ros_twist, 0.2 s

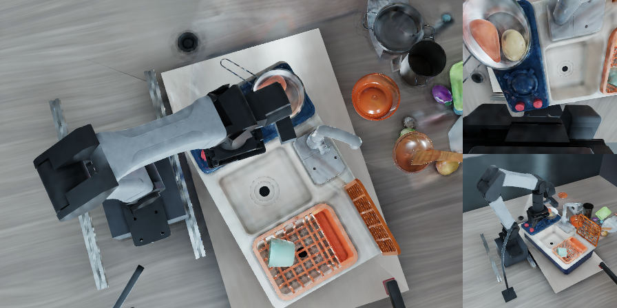R 141 21 161, -1 -3 -100, 0 -100 3, 37. Camera 126 -181 1525, 4 13 -99, 95 -30 0

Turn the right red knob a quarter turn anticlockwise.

twist: {linear: {x: -0.002, y: 0.000, z: 0.000}, angular: {x: 0.01, y: 0.00, z: 0.00}}
gripper: {position: 0.038}
